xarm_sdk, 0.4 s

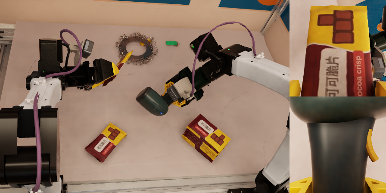R 304 -48 137, 0 60 -80, 72 55 41, 39. L 324 153 215, 30 -92 -25, -35 -35 87, 65. Camera -239 205 887, 58 -18 -80, -10 -98 14
right.set_servo_cartesian([304.0, -48.0, 136.9, 152.8, -25.5, 139.8])
right.set_gripper_position(353)
left.set_servo_cartesian([323.9, 152.7, 214.9, 105.9, -24.9, 11.0])
left.set_gripper_position(599)

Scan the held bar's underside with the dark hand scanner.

right.set_servo_cartesian([328.4, -48.1, 91.9, 161.8, -26.3, 130.3])
right.set_gripper_position(0)
left.set_servo_cartesian([323.9, 152.6, 214.9, 105.8, -25.1, 11.0])
left.set_gripper_position(219)
